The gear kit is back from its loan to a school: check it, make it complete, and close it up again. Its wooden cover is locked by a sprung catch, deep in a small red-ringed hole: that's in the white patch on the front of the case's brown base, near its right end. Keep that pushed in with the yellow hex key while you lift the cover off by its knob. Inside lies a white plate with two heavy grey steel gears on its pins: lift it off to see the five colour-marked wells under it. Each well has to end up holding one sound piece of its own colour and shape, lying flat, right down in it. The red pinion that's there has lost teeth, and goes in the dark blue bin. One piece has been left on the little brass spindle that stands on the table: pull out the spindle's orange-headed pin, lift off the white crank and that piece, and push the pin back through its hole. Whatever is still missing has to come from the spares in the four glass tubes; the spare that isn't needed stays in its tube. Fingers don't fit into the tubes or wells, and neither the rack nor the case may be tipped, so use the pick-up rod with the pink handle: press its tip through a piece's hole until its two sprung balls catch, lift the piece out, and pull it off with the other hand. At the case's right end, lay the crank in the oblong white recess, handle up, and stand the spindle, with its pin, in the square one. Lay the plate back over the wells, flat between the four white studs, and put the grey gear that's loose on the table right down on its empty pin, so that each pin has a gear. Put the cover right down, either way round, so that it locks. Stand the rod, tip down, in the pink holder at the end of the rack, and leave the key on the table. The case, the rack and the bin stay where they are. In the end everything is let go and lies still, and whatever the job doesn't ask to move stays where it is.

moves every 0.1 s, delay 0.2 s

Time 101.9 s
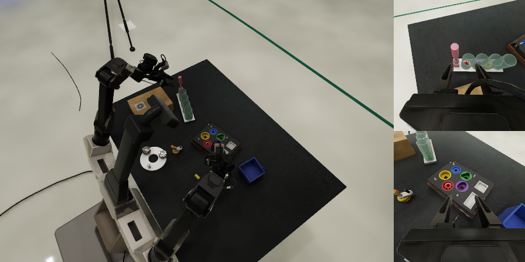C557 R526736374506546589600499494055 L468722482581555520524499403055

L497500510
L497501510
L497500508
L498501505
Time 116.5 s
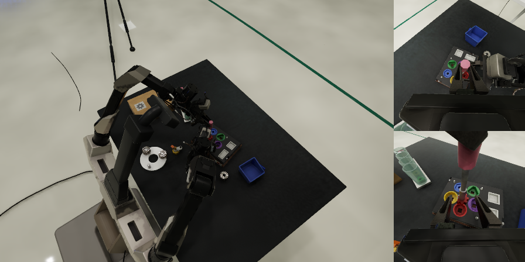C557 R517735395537541584591500459055 L518709395579556473468499405018

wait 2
R501504502500502500490
R501506504500504500490
R500505503500503500495
R500505503500502500500
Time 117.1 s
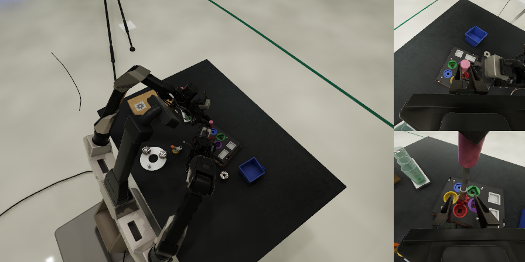C557 R518736396538541583591500458048 L518708395579555473468499405018

R501505503501503500500
R500506503
R498505501500501500476
R499501501500501500476
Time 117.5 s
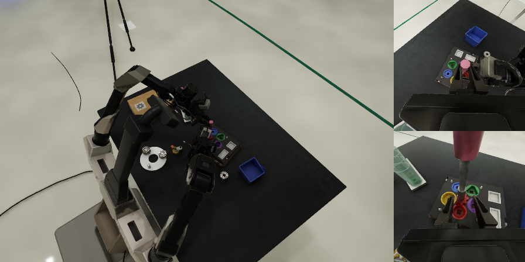C557 R519738397541541581589500455045 L518708395579555473468499405018

R499499501500501500488
R499500500500500501495
R499499500500500501495
R500499500500500500495
